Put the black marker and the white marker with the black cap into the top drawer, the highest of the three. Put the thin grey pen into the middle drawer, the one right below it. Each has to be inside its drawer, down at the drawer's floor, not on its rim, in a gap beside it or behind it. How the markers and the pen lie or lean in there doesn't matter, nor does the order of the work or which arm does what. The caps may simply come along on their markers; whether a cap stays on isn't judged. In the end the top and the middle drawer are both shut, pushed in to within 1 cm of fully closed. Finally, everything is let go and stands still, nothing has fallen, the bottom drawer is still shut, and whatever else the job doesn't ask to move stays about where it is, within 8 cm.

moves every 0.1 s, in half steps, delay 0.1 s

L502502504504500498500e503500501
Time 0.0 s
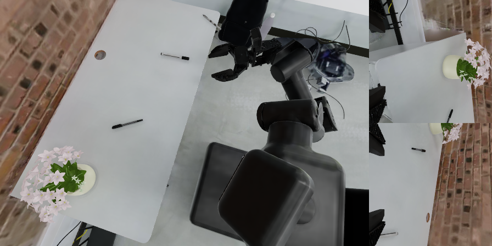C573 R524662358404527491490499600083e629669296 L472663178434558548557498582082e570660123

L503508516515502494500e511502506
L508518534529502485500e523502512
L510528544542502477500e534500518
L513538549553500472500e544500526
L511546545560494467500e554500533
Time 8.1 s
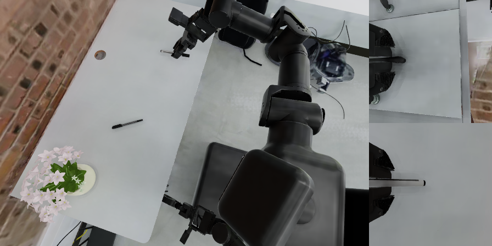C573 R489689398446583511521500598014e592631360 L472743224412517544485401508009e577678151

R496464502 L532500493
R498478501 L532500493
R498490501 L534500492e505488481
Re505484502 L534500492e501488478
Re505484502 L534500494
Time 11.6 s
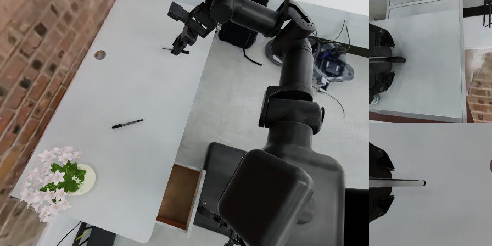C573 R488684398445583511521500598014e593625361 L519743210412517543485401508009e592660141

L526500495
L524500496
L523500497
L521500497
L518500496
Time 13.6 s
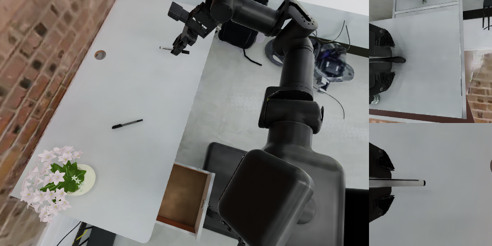C573 R488684398445583511521500598014e593624361 L529743207412517544485401508009e594658142

L505500502
L503500503
L503500503
L503500503
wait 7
R493502490498498501490e498500501
R480504459496492502490e496502502
R465506415493482503490e494504501
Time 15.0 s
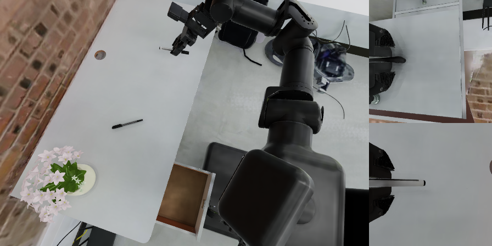C573 R487684396445583510520501598014e593624361 L529743207412517543485401508009e594658141

R452506366489474505490e492504501
R451508327487468506490e490506502
R461508295485464505490e487506501
R479506267479460503490e486506502
R503504248476458500490e484506503
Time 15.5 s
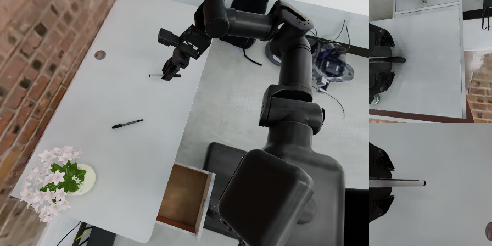C573 R477686356442580486495514599014e590625361 L529743207412517543485401508009e594658141

R533500241475458498490e484504503
R565494245473458494490e486504502
R594488256474460490490e486502502
R615484278475462487490e486500502
R629480306476466484490e487500501
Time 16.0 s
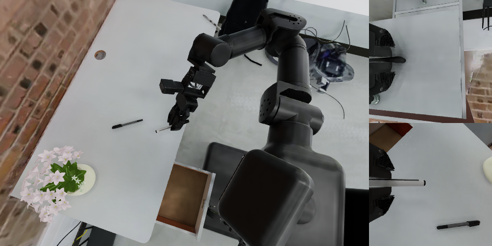C573 R491684293457574449465538585014e586626362 L529743207412517543485401508009e594658141

R634478337479470483490e487500501
R628478368484474483490e487500501
R613480398486478484490e490498502
R588484431491484489490e492498501
R553490462497490493490e496498500
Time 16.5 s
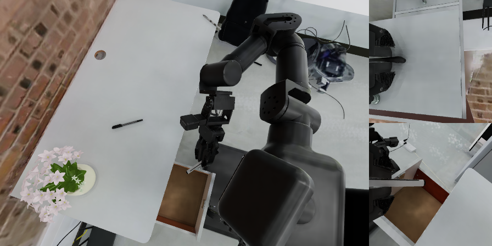C573 R521678258481569430455557569014e584626362 L529743207412517543485401508009e594658141

R523496483e496500500
R505500496
R503500497
R503498497
R503498497
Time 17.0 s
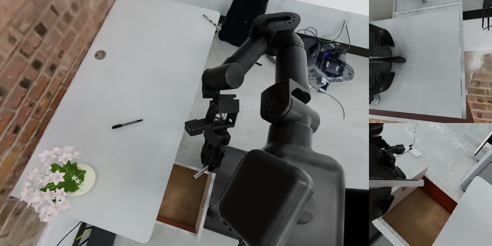C573 R525677255485569429455559567014e583625362 L529743207412517543485401508009e594658141

R503500497
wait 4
R497502499e502498499
R488508499499502503490e496508500
R475518498e490524498
R465528496501504502490e476538495
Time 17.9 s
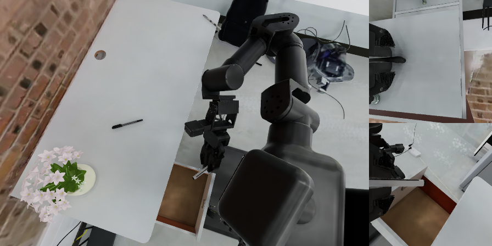C573 R523679254483568429454558567014e581629362 L529743207412517543485401508009e594658141

R454540494503506503490e466548493
R451552487504504505490e459556487
R449564479506502504490e448562481
R454576470509498505490e439562476
R456586465513496505490e430560469
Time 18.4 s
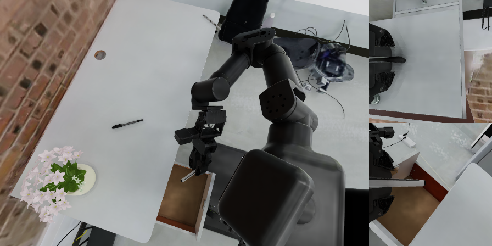C573 R512691251479571433452553570014e571640359 L529743207412517543485401508009e594658141

R465596459518492505490e422556462
R471602454521488508490e415550456
R479608452526486510490e412542449
R485610456531482515490e410532443
R488610462534476518490e407524438
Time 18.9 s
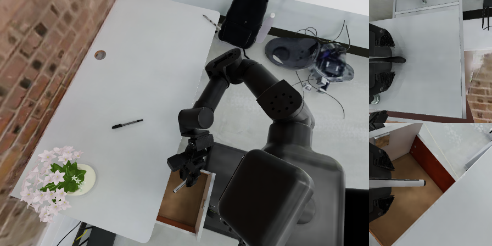C573 R503719239476581447439530573014e548654346 L529743207412517543485401508009e594658141

R488606473537474521490e410514434
R484600483540474526490e416504432
R480590494540472531490e424498435
R475576502538472532490e432492438
R469562509533474531490e439486441
